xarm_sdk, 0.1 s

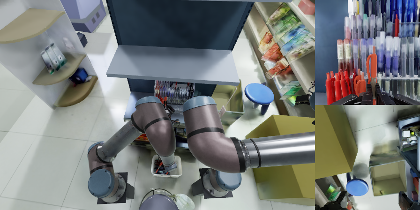R 243 -661 432, 43 -21 -88, 42 91 -1, 87. L 515 -43 115, 99 -7 -14, -8 -100 -4, 8. Camera -102 23 998, 57 -1 -82, -4 -100 -2
right.set_servo_cartesian([243.0, -660.5, 432.1, -179.2, 28.4, 155.8])
right.set_gripper_position(848)
left.set_servo_cartesian([514.8, -42.9, 115.4, -165.1, -81.9, -19.3])
left.set_gripper_position(77)

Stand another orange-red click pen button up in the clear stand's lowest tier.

right.set_servo_cartesian([243.0, -660.5, 432.2, -179.2, 28.4, 155.8])
right.set_gripper_position(849)
left.set_servo_cartesian([515.5, -43.0, 95.6, -164.5, -81.9, -20.0])
left.set_gripper_position(2)
